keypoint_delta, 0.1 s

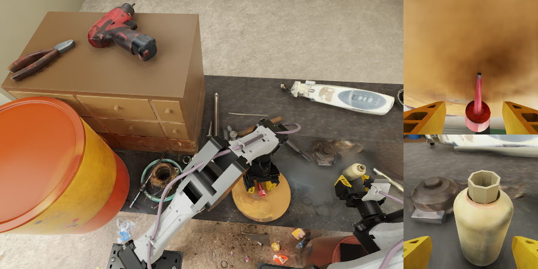R 456 767 200, -1 29 96, 100 2 0, 67. L 148 776 176, 6 88 -48, 99 2 16, 49. Camera 811, -6 89 44, 100 7 0

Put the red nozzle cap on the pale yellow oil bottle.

R504503509514501503505501497 L502500491496500501505500501
